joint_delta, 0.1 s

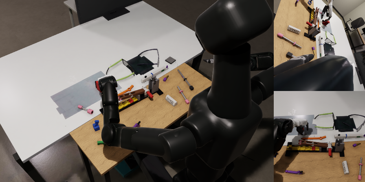R joints -1 -85 31 -28 8 1 -36, 368 -316 197, 46 75 -47, 74 -3 68, 24, tips -31 85 170, -32 133 176, -33 99 117, -52 101 114, -69 103 109. L joints -50 19 -22 17 51 11 -55, 558 105 57, 1 -26 -96, 96 -28 9, 24, tips -7 88 173, -7 135 184, 6 98 122, 25 101 123, 44 103 122. Camera -267 552 1054, 55 -39 -74, -58 -81 0

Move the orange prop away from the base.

R500500500500500500500505t500501500i500499500 L537471547492549489484505t500500500
